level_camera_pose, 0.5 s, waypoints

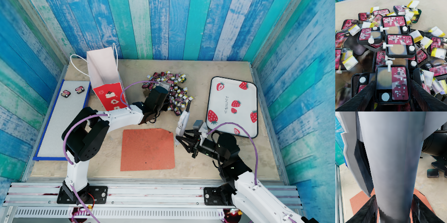R 62 665 253, -86 16 48, 51 28 81, 32. L -11 768 501, 25 59 77, 94 5 -34, 37. Camera 839, 1 88 47, 100 -2 0
R516666313414516548551528581032 L497692375525559577594505466037

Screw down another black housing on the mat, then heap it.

R515661313413510549550523584000 L498686378526552581595501469035
